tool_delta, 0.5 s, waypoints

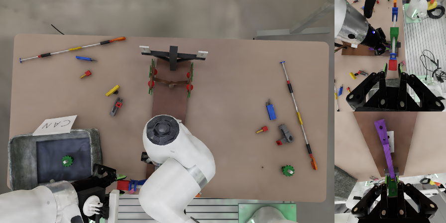R -29 770 -161, -3 92 -39, 100 -1 -9, 29. L -148 633 -191, 49 87 -5, -10 0 -99, 39. Camera 852, -2 100 2, 100 2 0

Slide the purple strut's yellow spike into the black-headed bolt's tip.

R503500472500502500501 L499501469498501500500
